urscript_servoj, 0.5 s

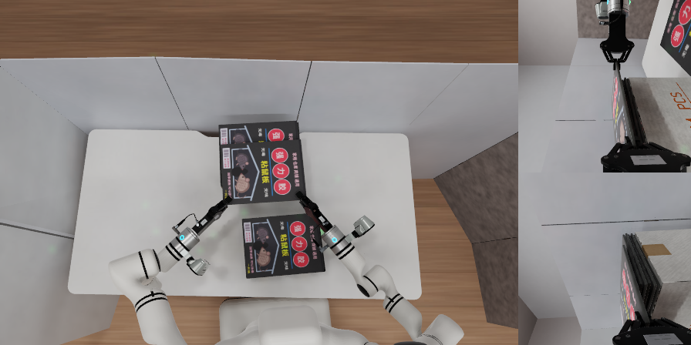R joints 6 101 -135 -85 32 -26 87, 412 -59 242, 79 62 0, 0 0 -100, 7. L joints -55 -88 54 -69 -112 -105 267, 402 151 241, 69 -72 0, 0 0 -100, 7. Camera 184 62 1372, 26 0 -97, -2 -100 0
servoj([0.0984, 1.7608, -2.3631, -1.4851, 0.5598, -0.4613, 1.5236]) # right
rq_move(227) # right
servoj([-0.9541, -1.5285, 0.9403, -1.2001, -1.9534, -1.8349, 4.6589]) # left
rq_move(226) # left

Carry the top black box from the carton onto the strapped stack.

servoj([-0.2656, 1.6313, -2.5254, -1.7443, 0.4573, -0.5742, 1.4127]) # right
rq_move(255) # right
servoj([-0.8423, -1.5798, 1.0455, -1.5516, -1.7832, -2.0813, 5.1102]) # left
rq_move(255) # left
